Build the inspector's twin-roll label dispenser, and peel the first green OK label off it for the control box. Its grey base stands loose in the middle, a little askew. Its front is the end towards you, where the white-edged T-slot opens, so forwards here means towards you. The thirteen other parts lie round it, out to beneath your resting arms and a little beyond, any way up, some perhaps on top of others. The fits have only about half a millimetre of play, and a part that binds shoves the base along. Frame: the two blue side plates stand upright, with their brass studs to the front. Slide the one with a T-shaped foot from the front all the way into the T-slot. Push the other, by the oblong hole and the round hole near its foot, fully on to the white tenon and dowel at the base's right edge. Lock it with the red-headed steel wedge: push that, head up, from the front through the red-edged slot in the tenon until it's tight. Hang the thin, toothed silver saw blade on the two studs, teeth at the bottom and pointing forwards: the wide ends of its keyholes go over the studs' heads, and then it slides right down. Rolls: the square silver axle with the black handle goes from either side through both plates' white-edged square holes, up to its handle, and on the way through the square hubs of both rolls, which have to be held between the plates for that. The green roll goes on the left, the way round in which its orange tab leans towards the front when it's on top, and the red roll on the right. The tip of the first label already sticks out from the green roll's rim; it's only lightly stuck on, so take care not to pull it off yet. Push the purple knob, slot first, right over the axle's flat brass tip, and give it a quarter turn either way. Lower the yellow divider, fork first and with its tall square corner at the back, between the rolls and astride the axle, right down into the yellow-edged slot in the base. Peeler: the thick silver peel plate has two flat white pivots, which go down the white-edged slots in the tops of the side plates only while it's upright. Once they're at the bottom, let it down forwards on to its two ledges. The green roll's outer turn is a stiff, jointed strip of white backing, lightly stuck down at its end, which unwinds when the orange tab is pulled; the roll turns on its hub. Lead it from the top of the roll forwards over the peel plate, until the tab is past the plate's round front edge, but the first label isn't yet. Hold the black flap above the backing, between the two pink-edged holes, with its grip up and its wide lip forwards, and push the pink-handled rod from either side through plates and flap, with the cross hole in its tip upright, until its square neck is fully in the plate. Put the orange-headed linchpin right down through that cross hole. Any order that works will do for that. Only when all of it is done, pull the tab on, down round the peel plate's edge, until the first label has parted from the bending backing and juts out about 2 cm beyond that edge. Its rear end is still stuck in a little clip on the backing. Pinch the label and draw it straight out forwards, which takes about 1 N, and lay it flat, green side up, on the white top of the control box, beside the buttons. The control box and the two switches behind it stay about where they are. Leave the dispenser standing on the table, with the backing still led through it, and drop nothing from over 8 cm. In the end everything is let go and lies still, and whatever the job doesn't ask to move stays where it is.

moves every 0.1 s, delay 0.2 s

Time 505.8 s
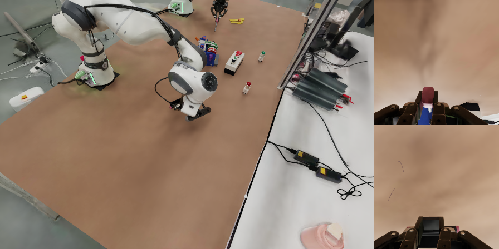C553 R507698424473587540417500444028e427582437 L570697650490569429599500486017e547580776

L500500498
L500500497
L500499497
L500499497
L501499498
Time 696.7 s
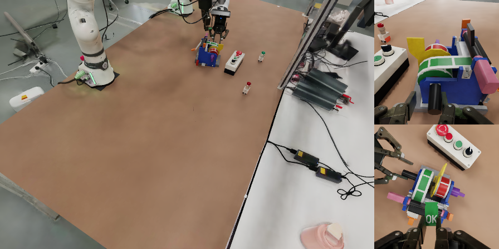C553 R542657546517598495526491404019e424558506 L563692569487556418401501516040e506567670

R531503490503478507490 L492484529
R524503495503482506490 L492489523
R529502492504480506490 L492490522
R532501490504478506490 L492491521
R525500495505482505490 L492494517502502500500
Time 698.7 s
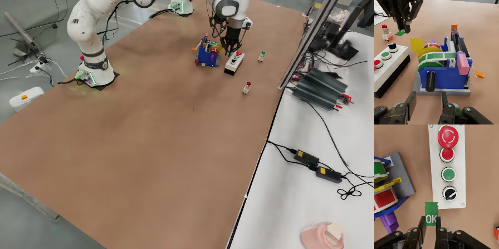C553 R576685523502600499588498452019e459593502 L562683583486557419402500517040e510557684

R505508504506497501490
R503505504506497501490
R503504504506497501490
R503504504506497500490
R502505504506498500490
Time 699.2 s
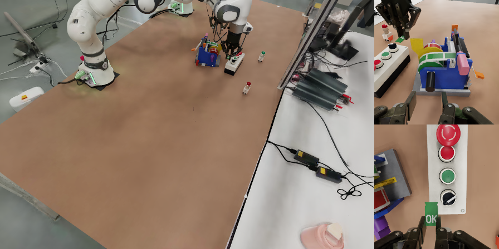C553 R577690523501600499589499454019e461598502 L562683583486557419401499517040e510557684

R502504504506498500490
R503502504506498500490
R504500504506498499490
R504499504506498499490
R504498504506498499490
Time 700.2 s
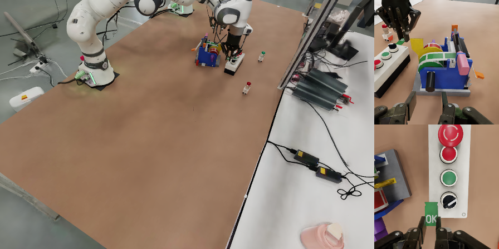C553 R578691523501600503590501456019e462599501 L562683583486557419401499517040e510557684

R500501504
R500501503
R500500501
hold
hold
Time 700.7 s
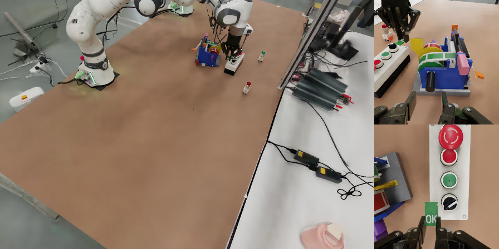C553 R578691524501600504590501456019e462599500 L562683582486557419401499517040e510557684

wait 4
R500500498
R500500498
R500504497
R500509497
R500508497
R501510498
R502510498
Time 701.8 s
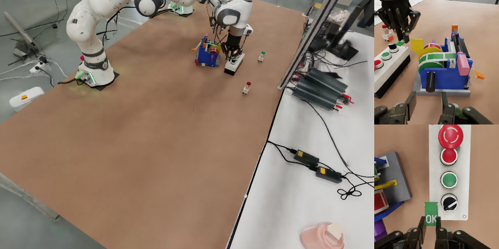C553 R578692523500600504590501456019e462599500 L562683582486557419401499517040e510557684

R502507499
R502507499
R502506499
R502506499
R502506499
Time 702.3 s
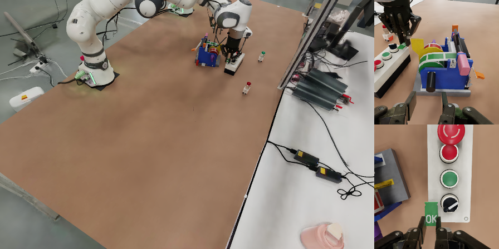C553 R578696523500600504590502456019e463601500 L562683582486557419401499517040e510557684

R501506499
R501505499
R501503500
R501502500
hold
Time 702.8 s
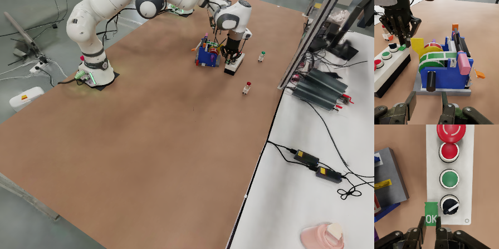C553 R578697523500600504590502456019e463602500 L562683582486557419401500517040e510557684

hold
hold
hold
hold
hold
hold
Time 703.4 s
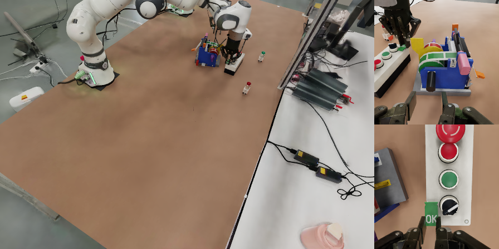C553 R578698523501600504590501455019e463602500 L562683582486557419401500517040e510557684

R500500499500500500514
R500500499500500500509
R500500499500500500509
hold
hold
hold
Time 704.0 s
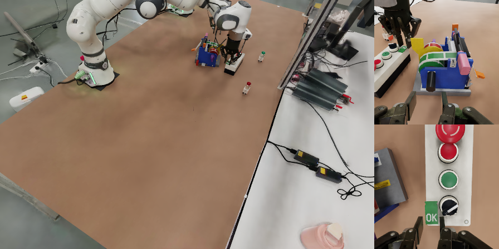C553 R578698523501600504590501455028e463602500 L562683582486557419401500517040e510557684

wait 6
R499495500
R499491500
R498480498
R497470497
R495461495
R491456493
R489456492
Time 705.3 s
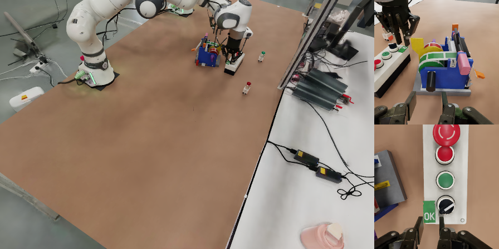C553 R580693523503600504589500455028e463600500 L562683582486557419401500517040e510557684

R488459493
R487464494
R487468495
R487471495
R487473495
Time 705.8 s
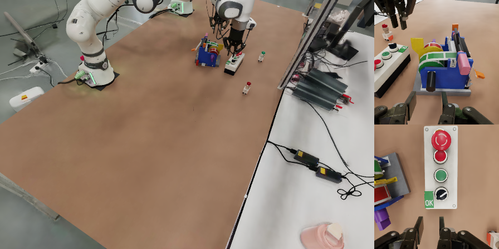C553 R579680520503600504589499455028e460595499 L562683582486557419401500517040e510557684

R487475496
R487476496
R488482498
R489487499
R489492500
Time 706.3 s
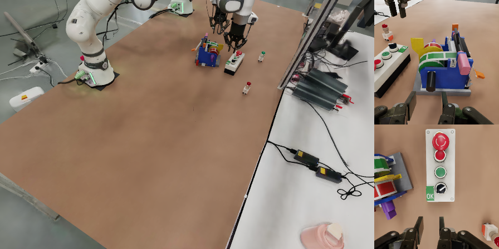C553 R578672518503600503589499455028e459592498 L562683582486557419401500517040e510557684

R490494500
R490495500
R490494501
R491494501
R493495501
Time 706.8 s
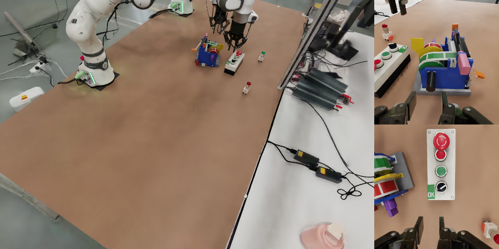C553 R578671518502600503589500455028e458591498 L562683582486557419401500517040e510557684

R495497501
R496500501
R498501501
R499502501
hold
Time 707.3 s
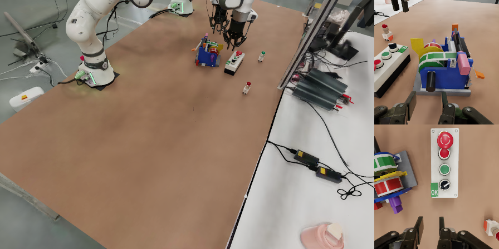C553 R576670518500600504590501456028e458589498 L562683582486557419401499517040e510557684

R502501501
R503500500
R503500500
R503500500
R503500500
R503500500
R502500500
hold
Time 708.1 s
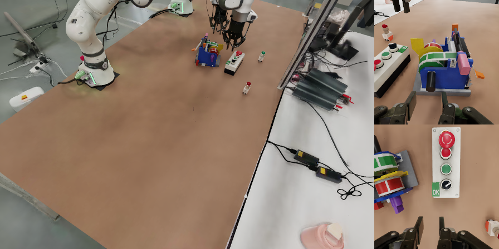C553 R575670518500600504590501456028e458589498 L562683582486557419401499517040e510557684

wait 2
L499505493
L499511485
L499516479
L501522474
L503526474
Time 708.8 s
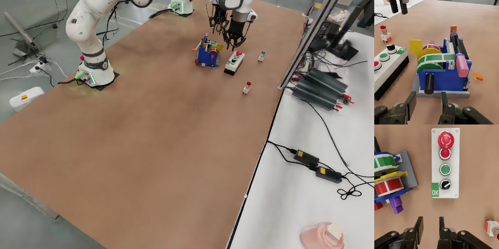C553 R576670518501600504590501456028e458589498 L561683580484556418402499518040e510558682

L504527474
L504526476
L505523478501499498500
L504520480
L504518481
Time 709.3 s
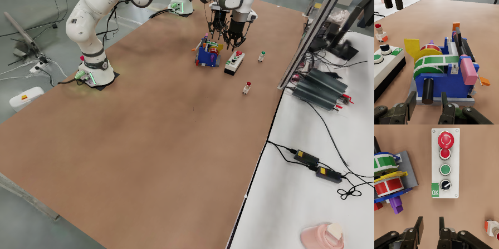C553 R576670518501600504590501456028e458589498 L560690571484557419402499519040e507564673

L504517482
L504515484
L504513488
L505511489
L505510490
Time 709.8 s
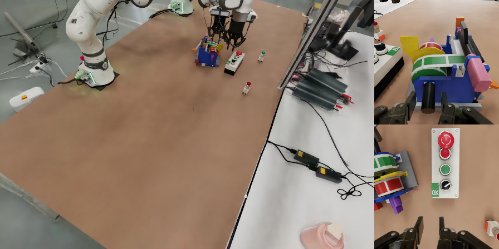C553 R576670518501600504590501456028e458589498 L560694567484557419402500519040e506568668

L507509491
L508508493
L508507494
L508507495
L507506496
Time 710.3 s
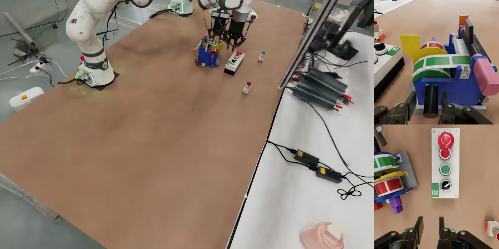C553 R576670518501600504590501456028e458589498 L561695565484557419402500519040e506570666

L507506496
L506506496
L506506496
L506506497
L506506497
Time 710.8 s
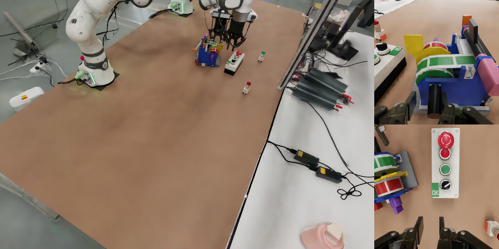C553 R576670518501600504590501456028e458589498 L562695565485557419402499518040e506571665

L506506497
L506506497
L506506497
L505505498
L504504499
L504502500
L504501500
L504501501
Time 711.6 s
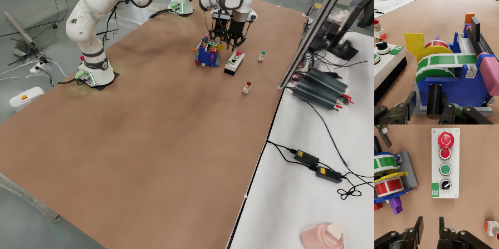C553 R576670518501600504590501456028e458589498 L562696564485556419402499518040e506572664

L504501501
L503501501
L503501501
L503501501
L503501501
L503501501
L503501501
L502500501
L502500501
hold
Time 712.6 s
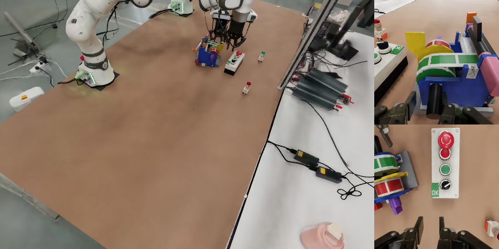C553 R576670518501600504590501456028e458589498 L563697564485557419402500518040e506572664

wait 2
L498499502500501500500
L495498502500502500500
L493495507
L492491513500503500500
L494485521
L494479529
L495473537500503501500
L493467541500503502500
L490464542499504503500
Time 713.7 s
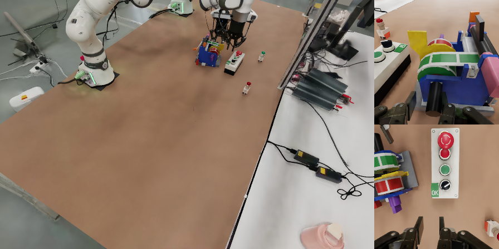C553 R576670518501600504590501455028e458589498 L566695568487559420401502517040e507570666

L486462540498504503500
L483463537497504503500
L476466534497505504500
L471469529497507504500
L469472526497507504500
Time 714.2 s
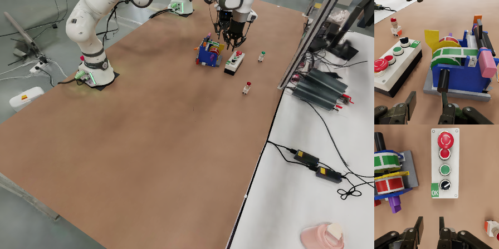C553 R576670518501600504590501455028e458589498 L572688578490560420401502514040e509564674

L469474523497507504500
L469476521497507504500
L468479516497507503500
L467482511497508503500
L466485508497508503500
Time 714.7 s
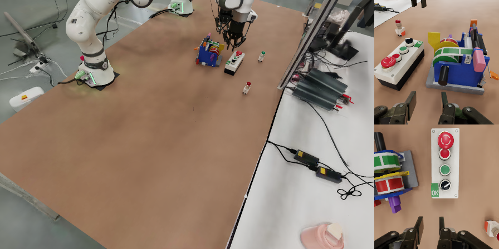C553 R576670518501600504590501455028e458589498 L573684585490560420401502513040e512559681

L467487506497508503500
L468488506497507503500
L469487506497507503500
L473485504497506503500
L480482500496504503500
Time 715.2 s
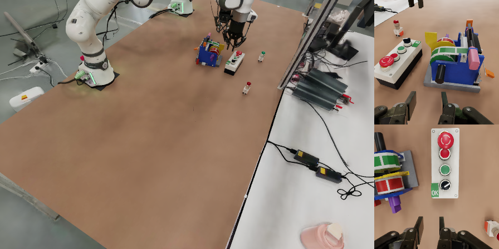C553 R576670518501600504590501455028e458589498 L570684587488560421401501516040e512557684

L489481497495502503500
L496483495496501502500
L499489496497500501500
L502495497
L504500498
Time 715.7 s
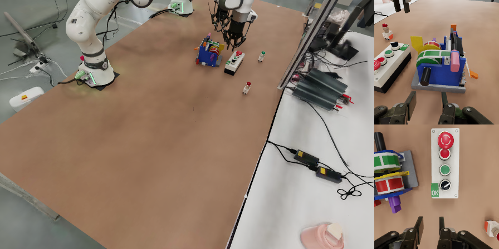C553 R576670518501600504590501455028e458589498 L564680587483557420402499520040e513555689

L504503499
L504504499
L504504499
L503504499
L502504498
L501504498
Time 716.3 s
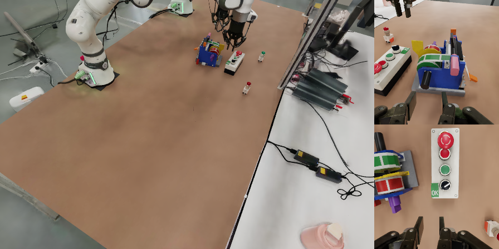C553 R576670518501600504590501455028e458589498 L565679587483556419402499520040e514554690

L501504498
L501504498
L501504498
L501503498
L501502497
L501501497
L501500497
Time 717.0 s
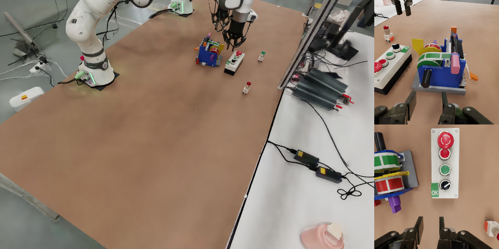C553 R576670518501600504590501455028e458589498 L565680588483557420402500520040e514554690

L501499498
L501499498
L501498499
hold
hold
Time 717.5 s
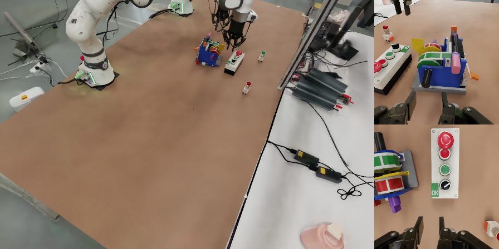C553 R576670518501600504590501455028e458589498 L565680587483557420402500520040e514555689

hold
hold
hold
hold
hold
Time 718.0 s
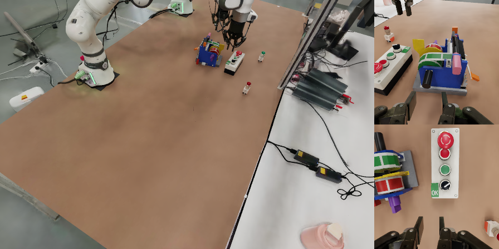C553 R576670518501600504590501455028e458589498 L565680587484557419402500520040e514555689

hold
hold
hold
hold
hold
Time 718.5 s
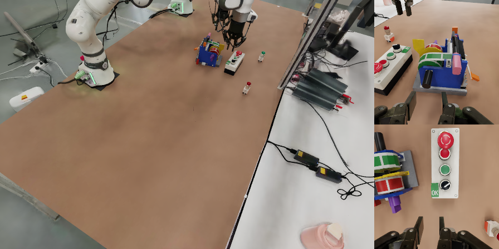C553 R576670518501600504590501455028e458589498 L565680587484557419402500520040e514555689

hold
hold
hold
hold
hold
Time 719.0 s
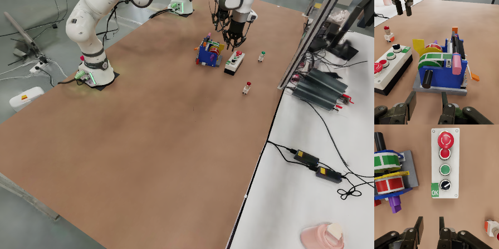C553 R576670518501600504590501455028e458589498 L565680587484557419402500520040e514555689

done
